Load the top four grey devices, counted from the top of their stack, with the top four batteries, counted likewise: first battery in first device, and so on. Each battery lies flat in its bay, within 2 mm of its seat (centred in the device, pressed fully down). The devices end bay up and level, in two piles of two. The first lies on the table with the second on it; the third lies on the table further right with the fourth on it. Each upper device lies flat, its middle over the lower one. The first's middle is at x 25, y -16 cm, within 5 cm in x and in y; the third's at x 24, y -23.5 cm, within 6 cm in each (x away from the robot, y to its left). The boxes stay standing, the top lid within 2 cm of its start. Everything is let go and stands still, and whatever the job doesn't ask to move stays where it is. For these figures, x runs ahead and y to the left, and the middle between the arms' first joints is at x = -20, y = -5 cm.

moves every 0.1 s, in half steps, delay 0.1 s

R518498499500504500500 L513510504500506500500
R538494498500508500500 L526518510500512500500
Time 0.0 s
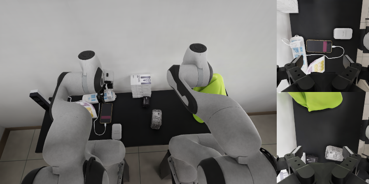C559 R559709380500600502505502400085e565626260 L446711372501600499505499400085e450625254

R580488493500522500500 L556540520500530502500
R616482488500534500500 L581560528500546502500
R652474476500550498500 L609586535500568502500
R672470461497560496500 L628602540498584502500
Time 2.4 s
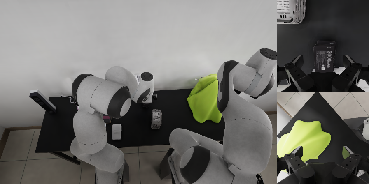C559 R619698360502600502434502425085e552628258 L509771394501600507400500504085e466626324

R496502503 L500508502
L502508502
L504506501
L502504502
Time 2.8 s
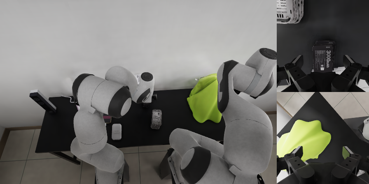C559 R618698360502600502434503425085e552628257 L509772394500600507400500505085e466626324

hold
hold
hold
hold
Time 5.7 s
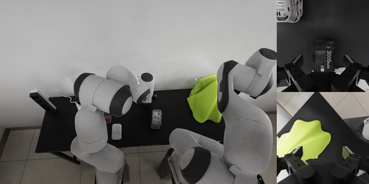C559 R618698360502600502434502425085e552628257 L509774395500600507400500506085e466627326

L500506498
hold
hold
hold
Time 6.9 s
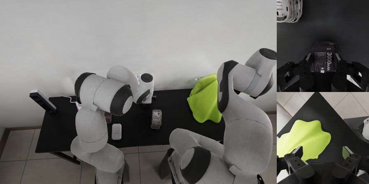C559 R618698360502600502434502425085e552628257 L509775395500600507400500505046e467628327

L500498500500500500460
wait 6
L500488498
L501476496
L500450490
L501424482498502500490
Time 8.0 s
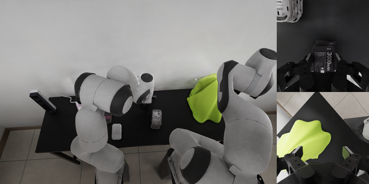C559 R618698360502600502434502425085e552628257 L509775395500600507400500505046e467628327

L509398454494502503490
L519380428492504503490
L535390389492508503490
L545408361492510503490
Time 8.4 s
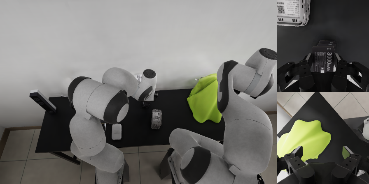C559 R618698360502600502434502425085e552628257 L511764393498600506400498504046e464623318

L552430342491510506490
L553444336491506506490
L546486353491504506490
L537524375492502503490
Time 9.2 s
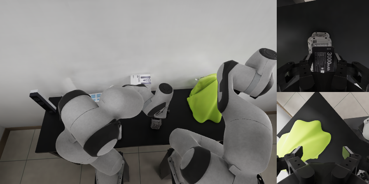C559 R618698360502600502434503425085e552628257 L524754358493600501401493512046e460618297

L500532500
L500520502
L499512504
L499508506
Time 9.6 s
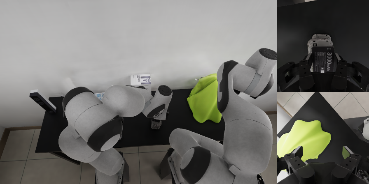C559 R618698360502600502434503425085e552628257 L524759357494600499401494511046e462619300

L499508506
L499508506
L499508504
L500508502
L502506500
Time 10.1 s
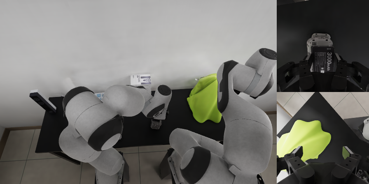C559 R618698360502600502434503425085e552628257 L524759358494600499401494511046e462619300

L504502497
L504500499
hold
hold
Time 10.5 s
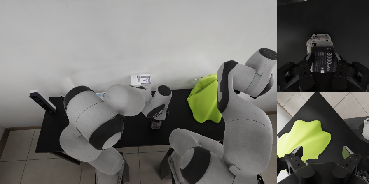C559 R618698360502600502434503425085e552628257 L524760357494600499401494511046e463619301

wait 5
L498502498
L500504498
L500506500
L500508500
L500508500
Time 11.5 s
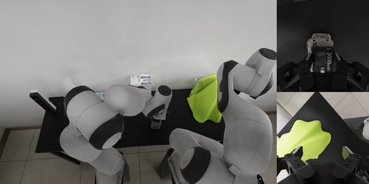C559 R618698360502600502434503425085e552628257 L524760358494600499401494511046e463619301

L502508500
L504508501
L504508501
L505508503
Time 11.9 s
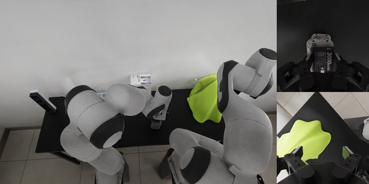C559 R618698360502600502434503425085e552628257 L524761357493600499401493511046e463619302

L505506503
L505506503
L507504503
L507504503
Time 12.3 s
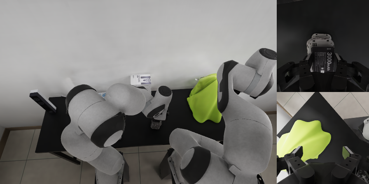C559 R618698360502600502434503425085e552628257 L524762358493600499401493511046e464619303

L507504505
L507504505
L507504503
L505504503
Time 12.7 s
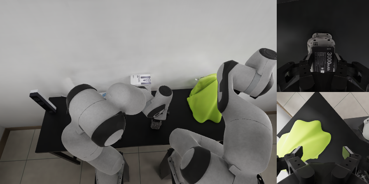C559 R618698360502600502434503425085e552628257 L525762358493600499401493511046e464619303

L505504503
L505502503
L505502505
L505504503
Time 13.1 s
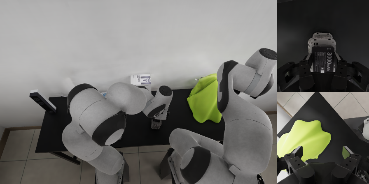C559 R618698360502600502434503425085e552628257 L525762358493600499401493511046e464620304

L505504503
L502506502
L502506502
L502504502
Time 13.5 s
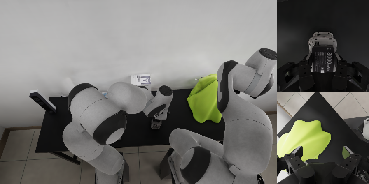C559 R618698360502600502434503425085e552628257 L526763359494600499401494511046e465620305

hold
hold
hold
hold
L500500502500498500534
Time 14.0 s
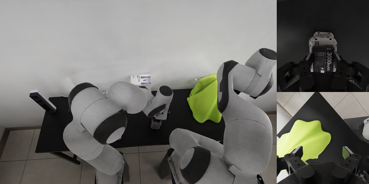C559 R618698360502600502434503425085e552628257 L526763359494600499401494511046e465620305

L498500500500498500534
L498500500500500500534
L498500500500500500528
L498500500500500500516
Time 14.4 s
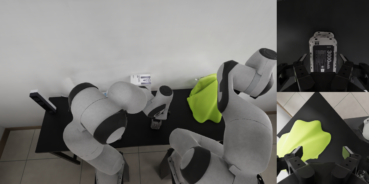C559 R618698360502600502434503425085e552628257 L526763359494600499401494511069e465620305

L498500500500500500505
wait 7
L498506502
L499510506499500496500
L500516510501500494500
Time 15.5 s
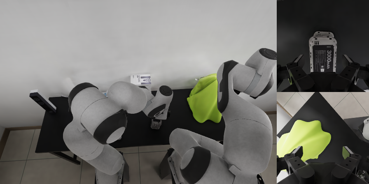C559 R618698360502600502434503425085e552628257 L526763359494600499401494510080e465620305

L498520511501502492500
L495522509501502492500
L495522507499504492500
L494516503499504494500
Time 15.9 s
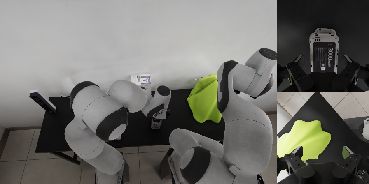C559 R618698360502600502434503425085e552628257 L527765361497600500400497509080e466621308

L496510501497504496500
L497504496
L497502496
L497500496
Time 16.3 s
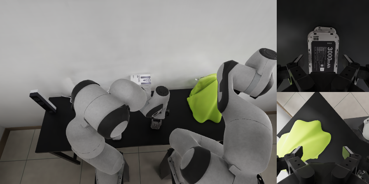C559 R618698360502600502434503425085e552628257 L526767362499600500400498509080e467621309

L497500496
L499500496
L497500496
hold
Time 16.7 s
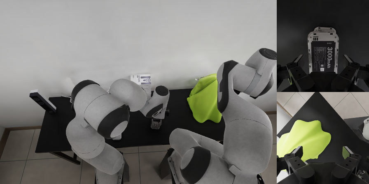C559 R618698360502600502434503425085e552628257 L526767362499600500401499511080e467621309

hold
hold
hold
hold
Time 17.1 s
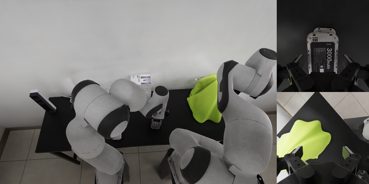C559 R618698360502600502434502425085e552628257 L526767361499600499401500511080e466621309

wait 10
L500498500502500500460
L500498500502500500460
L500498498500500500460
L500500498500500500460
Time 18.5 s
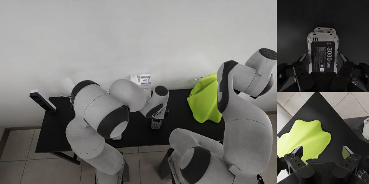C559 R618698360502600502434502425085e552628257 L526767362500600500401500511062e466621309

L500502498500500500460
L500500498500500500460
L502500500500500500460
hold
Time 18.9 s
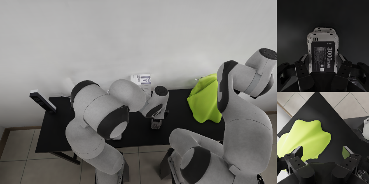C559 R618698360502600502434502425085e552628257 L526767362500600500401500511059e466621309

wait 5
L502488502
L503476506
L512468535500498500490
L520462564500496500490
L533466604498492500490
L542474635498490502490
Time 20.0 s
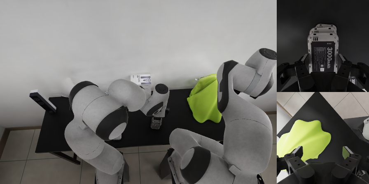C559 R618698360502600502434502425085e552628257 L527763365501600501400500509059e466621308

L549488656496488503490
L553504668496486503490
L544550653495486505490
L533588634495486505490
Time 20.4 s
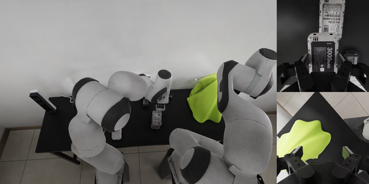C559 R618698360502600502434502425085e552628257 L533757385502600502400502503059e468624316

L516614591495486505490
L507622556497488505490
L501602532499490504490
L499578522501492504490
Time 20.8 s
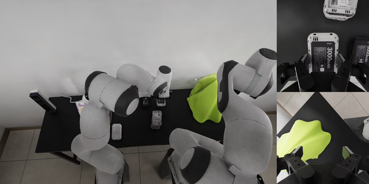C559 R618698360502600502434502425085e552628257 L535767396501600500400501498059e473631329

L501550520501494504490
L501536520503496504490
L501528522503496504490
L501528520
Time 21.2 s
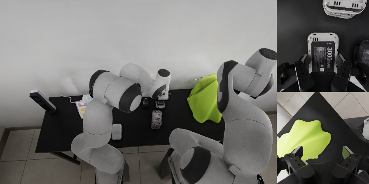C559 R618698360502600502434502425085e552628257 L534777397501600498400501496059e475635334

L501528520
L503528518
L503528518
L503528518
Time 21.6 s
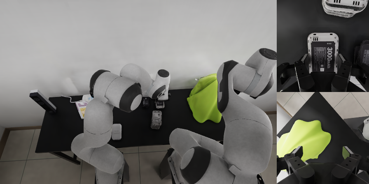C559 R618698360502600502434502425085e552628257 L534778397501600498400501495059e476636335

L503526520
L503526520
L503524520
L503524518
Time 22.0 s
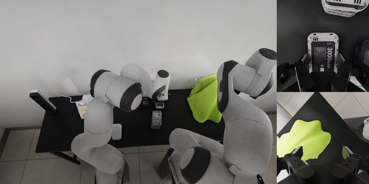C559 R618698360502600502434502425085e552628257 L534779397501600498400501495059e476637336

L503522518
L505520517
L505520517
L505518517
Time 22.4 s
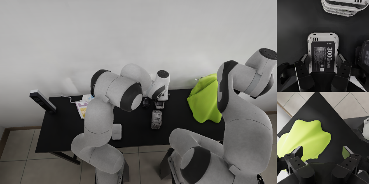C559 R618698360502600502434502425085e552628257 L534780397501600498400501495059e476637336

L504518515
L504514510
L503508506
hold
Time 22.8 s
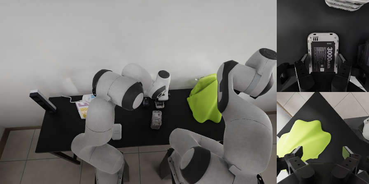C559 R618698360502600502434502425085e552628257 L534782399500600499400500494060e477639338

hold
L497502496
L497502496
L497502496
L497502496
L497502496
L497502496
L497502496
L497502496
L497502496
L497502496
L497502496
L497502496
L497502496
L499492496500500500520
L501482496500500500520
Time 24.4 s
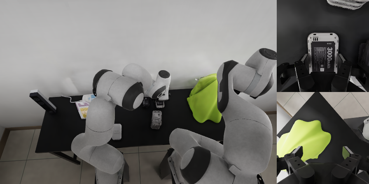C559 R618698360502600502434502425085e552628257 L535782399500600500400500494060e477639338

L503456491500502500520
L506430489502502500515
L480416465
L452406439506504499500
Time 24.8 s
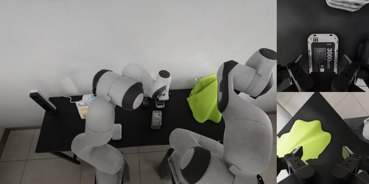C559 R618698360502600502434502425085e552628257 L535780399499600500400499495080e477638337

L402416432508506499500
L365428438510506498500
L354458474512508498500
L355482507512510498500
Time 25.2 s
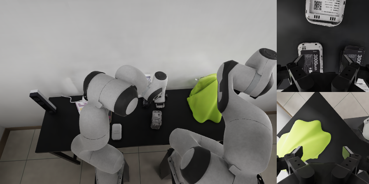C559 R618698360502600502434502425085e552628257 L527774392498600502400498496080e472631329

L398506522510508498500
L441522524506508497500
L480518515504506497500
L500516512504506497500
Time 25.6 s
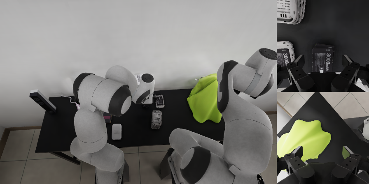C559 R618698360502600502434502425085e552628257 L508775393498600506400498497080e466627326

L506506511504506497500
L506498513504504497500
L504490515
L504488515
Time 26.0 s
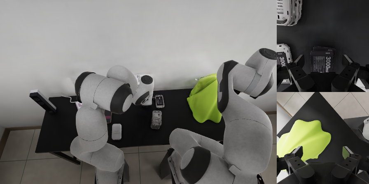C559 R618698360502600502434502425085e552628257 L508778392498600505400499499080e466629329

L504486515
L504486515
L502488514
L500490512
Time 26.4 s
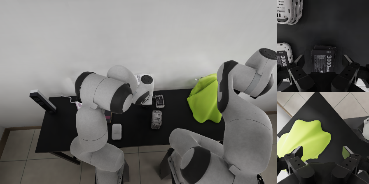C559 R618698360502600502434502425085e552628257 L508778393499600506400499499080e467629329

L499492506
L496494503
L498496498
L496496499
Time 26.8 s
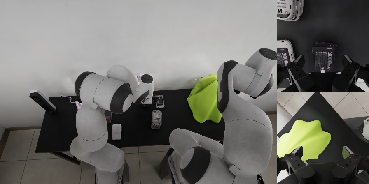C559 R618698360502600502434502425085e552628257 L508777394500600507400500499080e466629329

L498496498
L498496498
L497496496
L497498496
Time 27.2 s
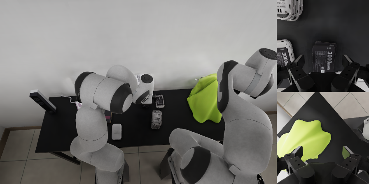C559 R618699360502600502434502425085e552628257 L508777395500600507400500500080e466629329

L497498496
L497500494
L499500494
L499500494
L499500494
L499500496
hold
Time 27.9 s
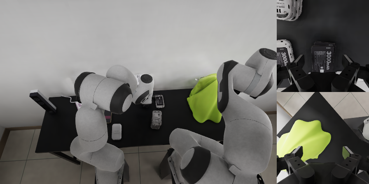C559 R618699360502600502434502425085e552628257 L508776395499600507400499500080e466629328

hold
hold
hold
L502500500500500500460
L502500500500500500460
